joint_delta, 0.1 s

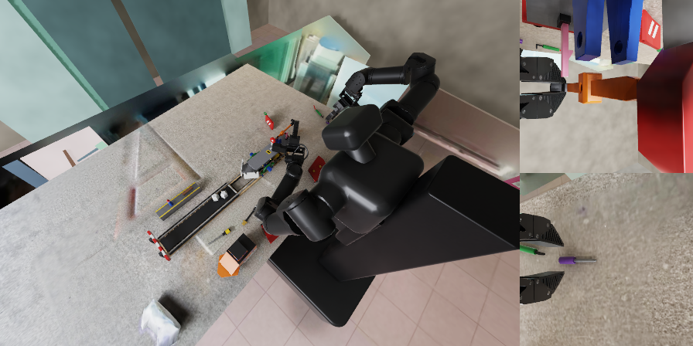R joints -14 -100 38 -95 70 -48 13, 354 -554 45, 28 -4 -96, 12 99 -1, 38. L joints -29 10 -75 -93 114 -21 1, 421 -270 153, 56 -83 0, 0 0 100, 12. Camera -38 468 996, 38 -36 -85, -70 -71 -1

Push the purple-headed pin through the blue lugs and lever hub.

R506537489524523493503500 L500500500500500500500488
